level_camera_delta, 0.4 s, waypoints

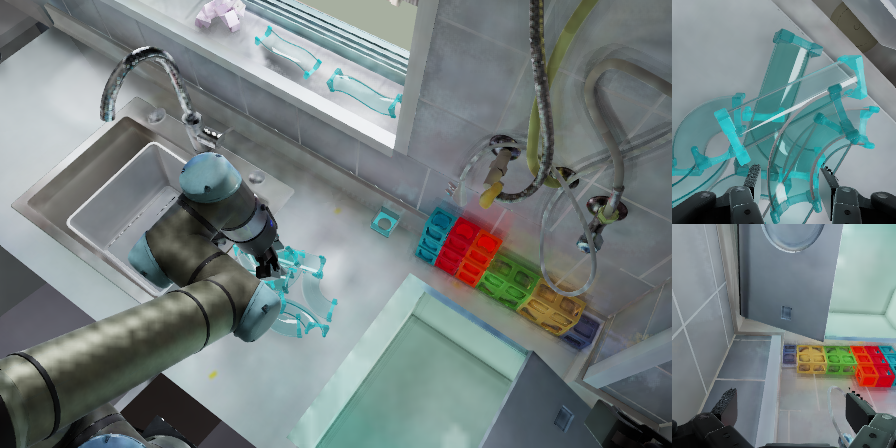R 316 527 40, 30 87 38, -82 3 57, 88. L -112 871 392, 22 97 4, -11 -2 99, 50. Camera 1156, 0 88 47, 100 0 0

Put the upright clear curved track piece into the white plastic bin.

L502510501500500500501
